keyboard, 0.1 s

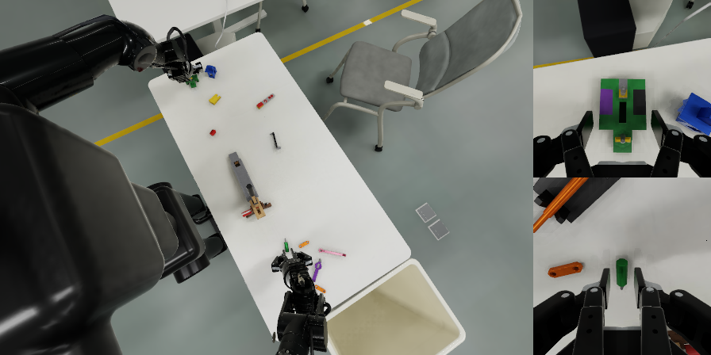R 77 811 -85, -5 94 34, -99 0 -17, 27. L -342 806 660, -15 87 47, 95 -1 32, 71. Camera 846, 0 97 23, 100 0 0

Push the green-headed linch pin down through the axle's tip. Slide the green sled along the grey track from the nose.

R> f2 w1 L> f2 w1
